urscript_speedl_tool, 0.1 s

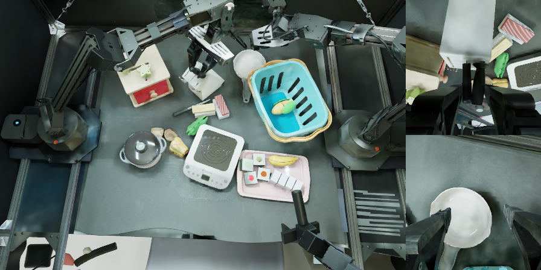R 186 806 608, -23 88 42, 96 14 24, 63. L -31 746 470, -33 89 -31, 73 3 -69, 28. Camera 909, -1 94 34, 100 1 0

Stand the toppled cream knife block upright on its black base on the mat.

speedl(in_tool([0.000, 0.000, 0.000, 0.00, 0.00, 0.00]), a=5) # right
rq_move(0) # right
speedl(in_tool([0.011, -0.002, 0.025, 0.00, 0.00, 0.00]), a=5) # left
rq_move(182) # left
